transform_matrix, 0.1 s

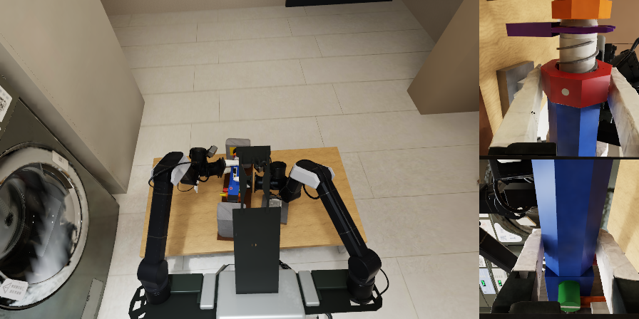R 366 64 444, 11 99 -1, 1 -1 -100, 42. L 446 69 447, 27 -93 -24, -6 -26 96, 54. Camera -189 39 1439, 56 1 -83, -3 -100 -3
right matrix: 0.993 0.015 0.114 0.366 -0.114 -0.010 0.993 0.064 0.016 -1.000 -0.008 0.444; gripper: 0.042
left matrix: 0.961 -0.058 0.271 0.446 0.248 -0.263 -0.932 0.069 0.125 0.963 -0.238 0.447; gripper: 0.054

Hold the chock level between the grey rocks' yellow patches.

right matrix: 0.993 0.003 0.116 0.366 -0.115 -0.018 0.993 0.062 0.005 -1.000 -0.018 0.438; gripper: 0.000
left matrix: 0.960 -0.058 0.272 0.446 0.248 -0.262 -0.933 0.069 0.126 0.963 -0.237 0.447; gripper: 0.013
